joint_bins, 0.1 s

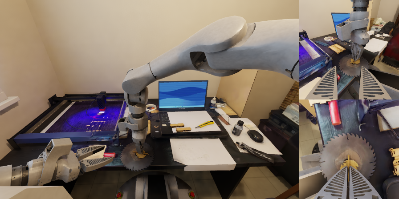R joints 19 9 -124 -74 99 -61 15, 179 79 23, 0 0 -100, 98 -18 0, 3. L joints 137 26 -39 -140 -23 26 -53, 98 220 119, 62 -63 -47, -71 -70 0, 68. Base. Camera -237 25 571, 87 1 -49, 0 -100 -2

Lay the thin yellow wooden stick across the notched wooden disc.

128 128 128 128 128 128 128 0 128 128 128 128 128 128 128 147 128 128 128
